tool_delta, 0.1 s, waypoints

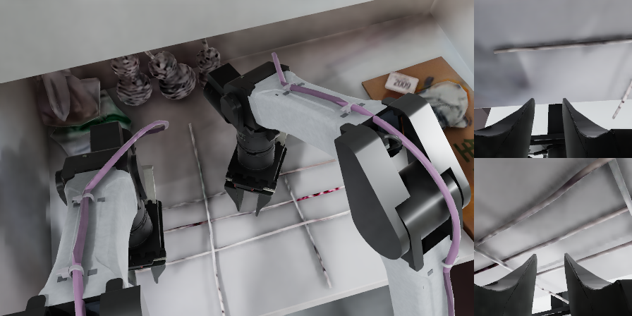R 21 720 331, 2 100 -6, 95 -4 -30, 29. L -139 688 201, 0 100 0, 99 0 16, 29. Camera 750, 0 86 51, 100 0 0

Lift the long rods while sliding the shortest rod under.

R525535486505502541501 L510539509500500499501
